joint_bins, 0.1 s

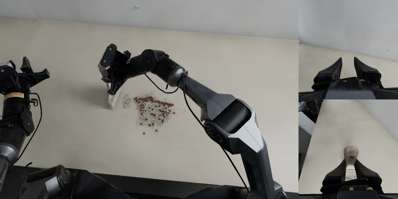R joints 46 132 -114 39 42 -55, 351 194 169, 12 73 -67, 98 -18 -2, 23. L joints 22 62 -22 -2 -23 2, 304 429 279, 91 38 -16, 39 -92 1, 35. Camera -24 17 790, 43 3 -90, 9 -100 1

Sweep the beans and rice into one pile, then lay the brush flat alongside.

127 125 134 131 127 123 0 128 128 128 128 128 128 91
